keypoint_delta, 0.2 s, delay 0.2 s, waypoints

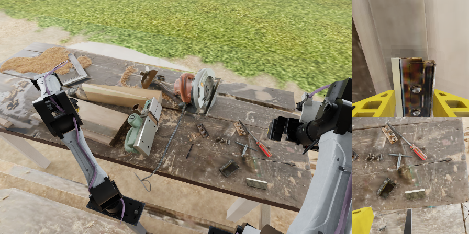R 340 454 292, 16 88 45, 95 -2 -31, 94. L -520 711 583, -8 100 4, 44 0 90, 34. Camera 777, 0 78 63, 100 0 0

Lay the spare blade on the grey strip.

L487506504480499469513499529
